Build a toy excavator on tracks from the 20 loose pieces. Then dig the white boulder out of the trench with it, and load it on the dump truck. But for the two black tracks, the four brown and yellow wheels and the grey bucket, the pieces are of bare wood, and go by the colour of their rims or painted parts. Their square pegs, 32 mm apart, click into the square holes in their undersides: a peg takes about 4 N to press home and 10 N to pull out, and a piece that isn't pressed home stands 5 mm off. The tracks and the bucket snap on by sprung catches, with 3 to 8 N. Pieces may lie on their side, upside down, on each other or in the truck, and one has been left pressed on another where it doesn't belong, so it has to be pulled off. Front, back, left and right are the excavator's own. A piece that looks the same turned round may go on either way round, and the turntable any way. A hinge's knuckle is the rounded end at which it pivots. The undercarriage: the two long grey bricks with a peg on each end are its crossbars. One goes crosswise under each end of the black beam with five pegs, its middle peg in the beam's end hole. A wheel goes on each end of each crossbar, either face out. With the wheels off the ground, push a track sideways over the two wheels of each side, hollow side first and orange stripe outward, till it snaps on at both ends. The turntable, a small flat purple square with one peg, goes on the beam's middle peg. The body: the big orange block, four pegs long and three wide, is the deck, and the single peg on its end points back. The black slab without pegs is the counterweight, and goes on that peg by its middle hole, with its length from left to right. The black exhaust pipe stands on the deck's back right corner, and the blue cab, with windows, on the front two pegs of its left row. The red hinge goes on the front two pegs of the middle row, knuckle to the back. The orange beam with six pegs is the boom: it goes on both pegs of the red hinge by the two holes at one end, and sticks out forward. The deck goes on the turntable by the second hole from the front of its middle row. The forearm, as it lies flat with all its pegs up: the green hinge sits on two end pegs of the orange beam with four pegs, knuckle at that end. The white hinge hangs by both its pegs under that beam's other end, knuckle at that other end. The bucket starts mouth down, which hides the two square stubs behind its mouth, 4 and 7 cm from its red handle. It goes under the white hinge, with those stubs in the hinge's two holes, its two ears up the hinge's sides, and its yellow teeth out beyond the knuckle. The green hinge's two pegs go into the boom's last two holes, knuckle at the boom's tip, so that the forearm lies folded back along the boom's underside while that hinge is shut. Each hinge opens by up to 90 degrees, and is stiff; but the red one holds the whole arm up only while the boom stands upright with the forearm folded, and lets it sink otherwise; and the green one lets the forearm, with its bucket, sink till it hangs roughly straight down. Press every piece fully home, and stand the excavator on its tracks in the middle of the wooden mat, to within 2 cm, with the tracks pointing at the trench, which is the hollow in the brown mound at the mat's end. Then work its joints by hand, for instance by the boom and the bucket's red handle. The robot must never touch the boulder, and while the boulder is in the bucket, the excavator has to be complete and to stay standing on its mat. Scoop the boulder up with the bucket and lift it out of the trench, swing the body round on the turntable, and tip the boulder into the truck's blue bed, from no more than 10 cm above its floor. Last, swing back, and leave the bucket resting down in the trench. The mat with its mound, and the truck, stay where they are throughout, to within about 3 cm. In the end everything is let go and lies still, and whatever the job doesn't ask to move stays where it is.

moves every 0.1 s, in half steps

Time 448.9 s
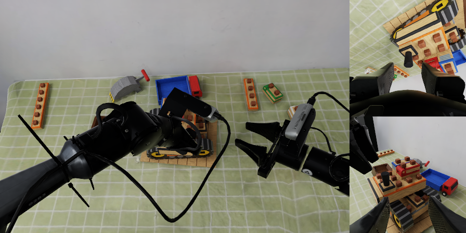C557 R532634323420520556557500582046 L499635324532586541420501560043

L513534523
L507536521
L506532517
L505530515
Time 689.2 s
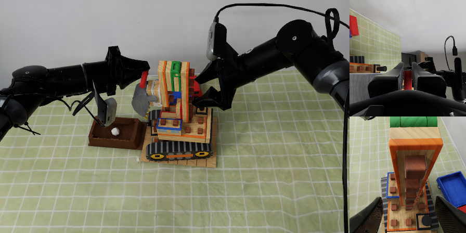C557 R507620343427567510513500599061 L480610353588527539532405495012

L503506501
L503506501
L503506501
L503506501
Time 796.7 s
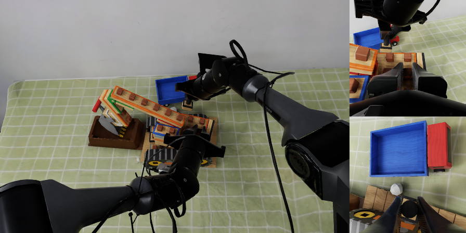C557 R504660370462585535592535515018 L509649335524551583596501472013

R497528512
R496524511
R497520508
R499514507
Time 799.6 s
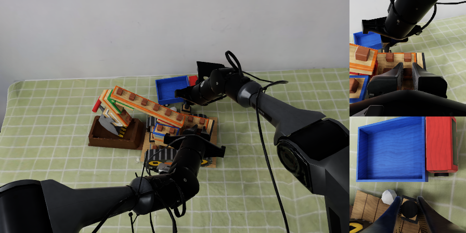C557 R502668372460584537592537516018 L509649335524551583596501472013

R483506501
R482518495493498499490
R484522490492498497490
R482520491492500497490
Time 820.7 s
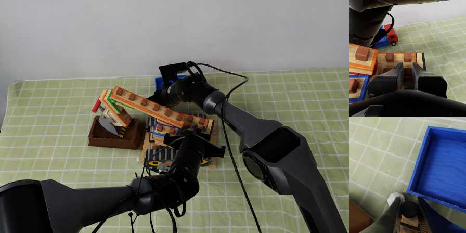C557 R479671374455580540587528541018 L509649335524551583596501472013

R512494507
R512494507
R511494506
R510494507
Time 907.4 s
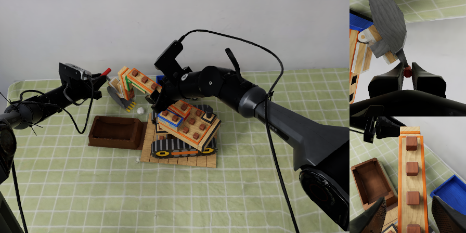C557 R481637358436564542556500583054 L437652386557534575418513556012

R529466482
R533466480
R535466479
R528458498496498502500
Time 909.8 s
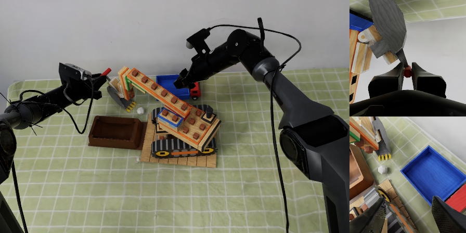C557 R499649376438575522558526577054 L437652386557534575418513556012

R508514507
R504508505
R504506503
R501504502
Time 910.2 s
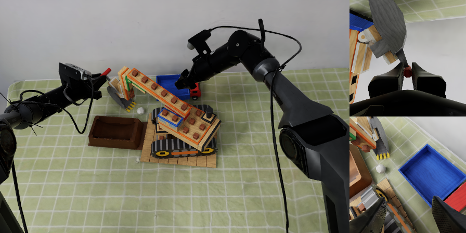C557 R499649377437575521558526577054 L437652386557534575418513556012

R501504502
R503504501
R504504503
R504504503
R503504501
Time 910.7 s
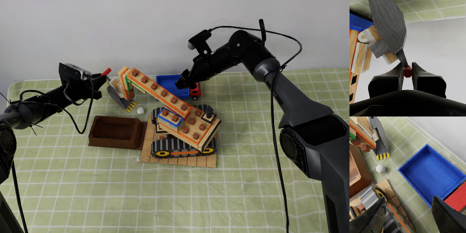C557 R500650377437575521557526578054 L437652386557534575418513556012

hold
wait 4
L500500500
L503502501
L506506499501502502500
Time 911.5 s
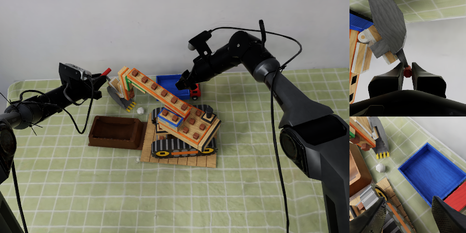C557 R500650377437575521557527577054 L437652386557534575418512556012

L510508498
L514508493
L521510488
L525510484
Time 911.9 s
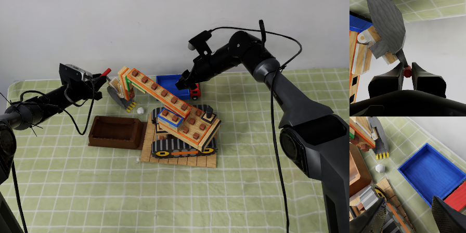C557 R500650377437575521557527577054 L437652386556533576418510556012

L530510484
L530510484
L532512483496506497500
L534514482496506497500
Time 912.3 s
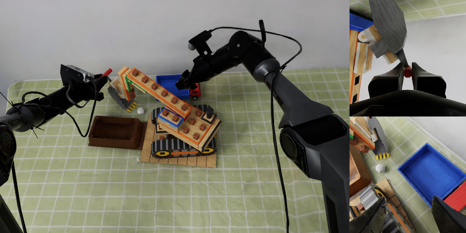C557 R500650377437575521557527577054 L438651385555533577417510555012

L532516483497506499500
L532516483497506499500
L532516483495506498500
L530518484495506498500
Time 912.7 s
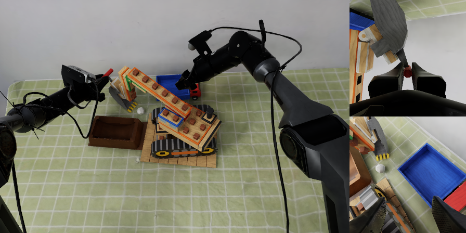C557 R500650377437575521557527577054 L439651384555532577417509555012

L528520485495506498500
L525520486495506498500
L525520486495506498500
L523520487495506498500
L523520487495506498500
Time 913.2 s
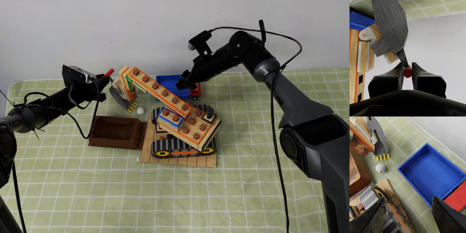C557 R500650377437575521557527577054 L440650384555532577417509556012

L521520488495504498500
L519518489495504498500
L517520490495504498500
L514518491496504500500
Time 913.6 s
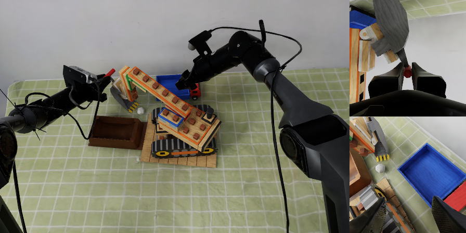C557 R500650377437575521557527577054 L441650384556531577418510556012

L514518491494504501500
L512520492494504501500
L510520493494504501500
L510520493494502501500
L508520494
L506522495498502501500
L503522496500500500500
L499526498
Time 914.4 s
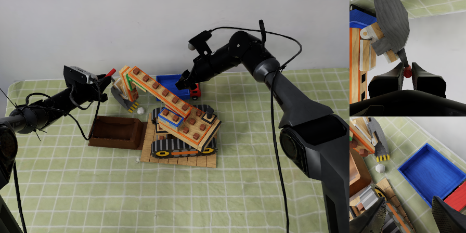C557 R500650377437575521557527577054 L442650384556530577418509556012

L496528502
L491532504494502501500
L486536509492502502500
L483536510492500502500
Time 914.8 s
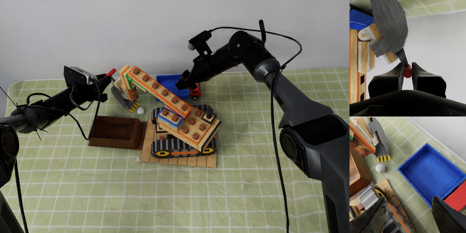C557 R500650377437575521557527577054 L441651385557529577418509557012

L480538509492500502500
L477538508492500502500
L476536509492500502500
L477536507493500503500
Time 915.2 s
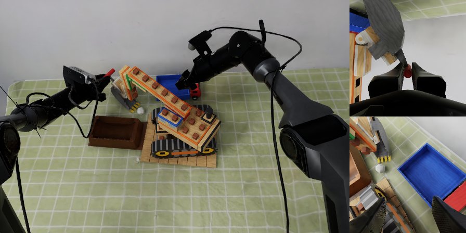C557 R500650377437575521557527577054 L440653386558529577419510557012

L478536506491500504500
L487532500493500503500
L495530494493500503500
L498528492493500503500
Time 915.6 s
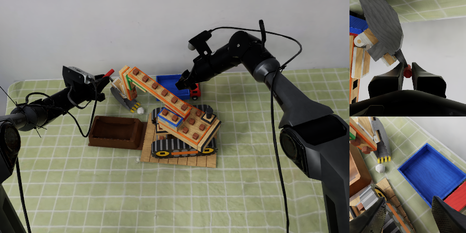C557 R500650377437575521557527577054 L439654387558530576419511557012

L501528488493500503500
L506524489495500504500
L505520491
L504512494
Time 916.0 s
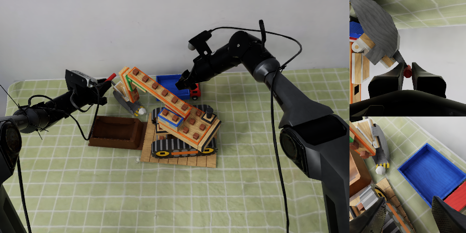C557 R500650377437575521557527577054 L440657385558532575419511557012

L504510494
L504508494
L505508496
L503508496
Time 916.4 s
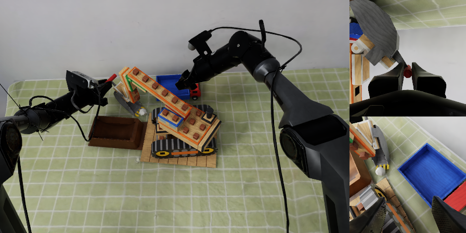C557 R500650377437575521557527577054 L440657385557532575419511557012

L501506497
L499506498
L499506498
L499506498
L499506498
L500504500
L500504500
L500504500
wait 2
L502502499
L504500498
L505498496
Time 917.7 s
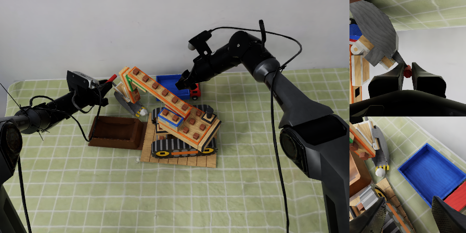C557 R500650377437575521557527577054 L441657384557533575418511557011

L508496494
L510492493
L511488495
L511482495
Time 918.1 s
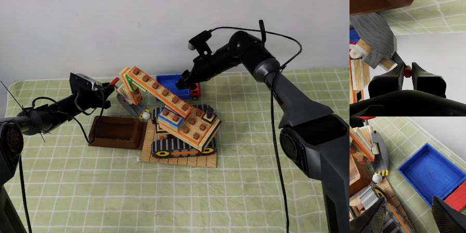C557 R500650377437575521557527577054 L442659383557536574419511557012

L510476498
L510474498505500496500
L511472499506500495500
L513474499507500497500
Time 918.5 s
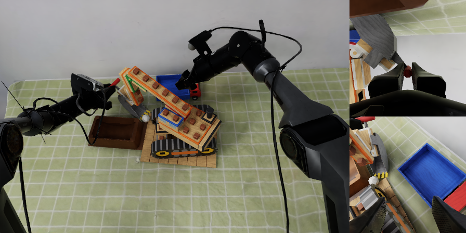C557 R500650377437575521557527577054 L443659382556536574418512556011

L516476497507500497500
L518476496507500497500
L522478494506502495500
L522480494505502496500
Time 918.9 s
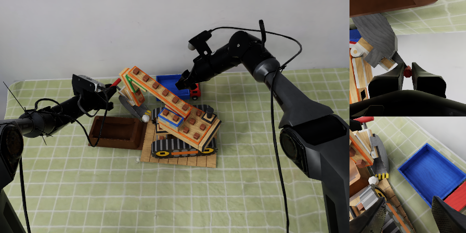C557 R500650377437575521557527577054 L444658381555536575417511555011

L520480495505502496500
L520482495505504496500
L518484496505504496500
L516484497505504496500
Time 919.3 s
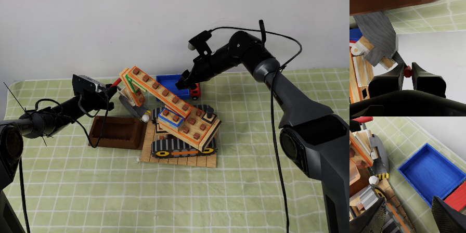C557 R500650377437575521557527577054 L445658380555536576417511555011

L517486499505504496500
L517486499505504496500
L517486499505504496500
L517486499505504496500
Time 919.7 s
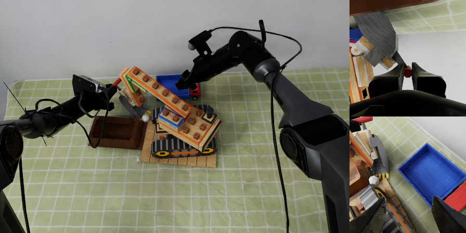C557 R500650377437575521557527577054 L445658380555535576417510555011

L517486499505504496500
L517486499505504496500
L517486499504504494500
L512486501501502497500
L508486503502500499500
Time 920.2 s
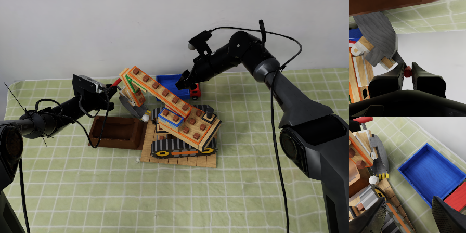C557 R500650377437575521557527577054 L445658380555536576417510555011

L503484507
L498484510
L494484511502502495500
L491484513
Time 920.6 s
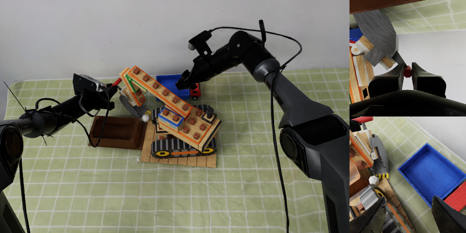C557 R500650377437575521557527577054 L445657380555536575417510555011

L485484516502500495500
L484484514504498494500
L486484513505498496500
L485484511505498496500
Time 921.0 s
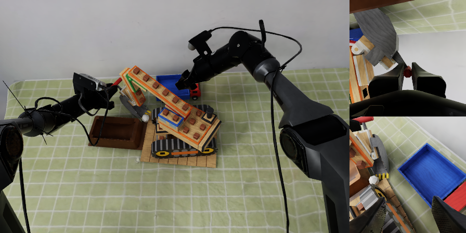C557 R500650377437575521557527577054 L445657380556537574418511556011

L485484511505498496500
L485484511505498496500
L486484513505498496500
L487486510505498496500
L491486509505498496500
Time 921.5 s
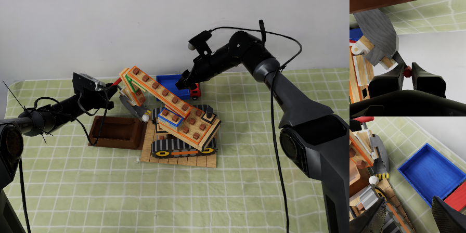C557 R500650377437575521557527577054 L445658381557536574419511557011

L493486508
L493486508
L492486506
L494488505
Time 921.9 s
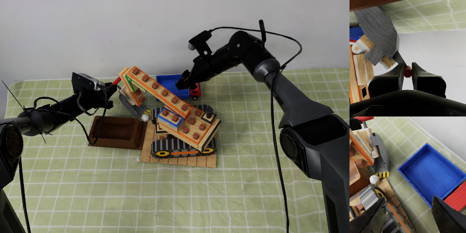C557 R500650377437575521557527577054 L445657381557536574419511557011

L497490504
L499492503
L499492503
L499494503
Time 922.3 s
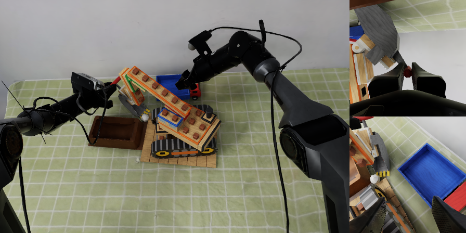C557 R500650377437575521557527577054 L444657381557535574418512557011

L498494501
L500496500
hold
hold
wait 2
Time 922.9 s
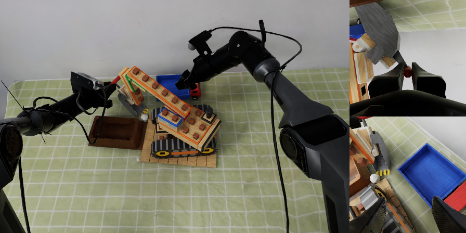C557 R500650377437575521557527577054 L444657382557535575418512556011

hold
hold
hold
hold
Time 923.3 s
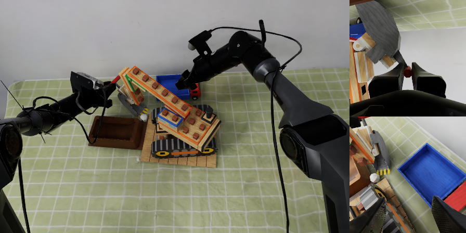C557 R500650377437575521557527577054 L444656382556534575418512556011

hold
L499504503
L499506507501502502500
L499508512502504504500
L499512516502506504500
L499518521503508505500
